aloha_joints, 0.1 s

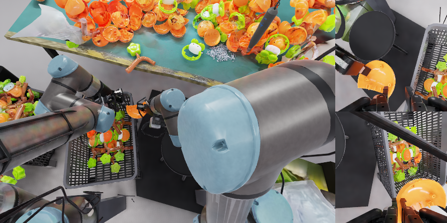R joints 108 -63 134 -185 -75 29, 427 41 710, 29 36 -89, 9 92 39, 8. L joints 66 -78 132 -152 -110 -45, 427 153 767, -2 -36 -93, -33 88 -33, 31. Camera 82 -12 1490, 39 -6 -92, -8 -100 3
[1.145, -1.357, 2.306, -2.655, -1.921, -0.785, 0.36, 1.882, -1.095, 2.344, -3.228, -1.317, 0.510, 0.09]

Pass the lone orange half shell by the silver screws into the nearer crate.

[1.103, -1.285, 2.300, -2.676, -1.923, -0.887, 0.37, 1.882, -1.095, 2.344, -3.228, -1.317, 0.510, 0.00]
